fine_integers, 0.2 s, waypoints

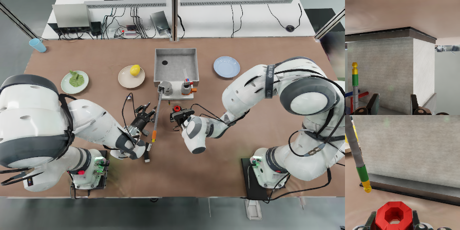R 315 -4 56, 82 28 -50, 32 -95 0, 43. L 314 154 120, 87 -49 -10, 49 87 0, 40. Camera -54 20 937, 35 1 -94, -1 -100 -1
31488,-406,5589,-25565,-4149,-14714,4267,31411,15384,12038,4296,16340,-3831,4001

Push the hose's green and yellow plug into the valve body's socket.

32505,1845,4886,-25721,-4222,-14540,289,31429,15415,12053,4257,16362,-3794,3979
